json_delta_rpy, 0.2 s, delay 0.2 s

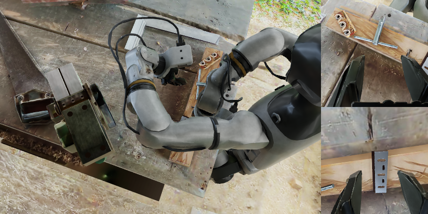R 107 147 65, 1 0 -100, -62 79 -1, 43. L 236 145 138, -17 -65 -74, -95 31 -5, 43. Camera -51 355 828, 31 -15 -94, -44 -90 0

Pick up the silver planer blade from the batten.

{"right": {"position": {"x": -2.4, "y": 0.1, "z": -4.7}, "rotation": {"roll": -0.2, "pitch": 0.4, "yaw": 0.1}, "grip": 0.52}, "left": {"grip": 0.53}}
